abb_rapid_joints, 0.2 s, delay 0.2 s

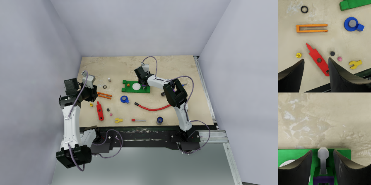R joints 38 128 92 -16 28 30, 466 -34 34, 71 -5 -70, -6 -100 1, 38. L joints 13 52 56 -52 23 24, 238 304 214, 68 -25 -69, -34 -94 0, 45. Camera -163 8 966, 48 0 -88, -1 -100 -1
T_ROB_R: MoveAbsJ [37.6,128.5,91.9,-15.5,28.4,30.3], vmax, fine, tool0;
T_ROB_R: g_MoveTo 38.2;
T_ROB_L: MoveAbsJ [13.2,52.4,56.0,-52.2,23.5,24.2], vmax, fine, tool0;
T_ROB_L: g_MoveTo 44.6;

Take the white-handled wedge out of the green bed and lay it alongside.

T_ROB_R: MoveAbsJ [36.8,130.2,97.0,-21.8,25.8,31.2], vmax, fine, tool0;
T_ROB_R: g_MoveTo 38.0;
T_ROB_L: g_MoveTo 44.9;
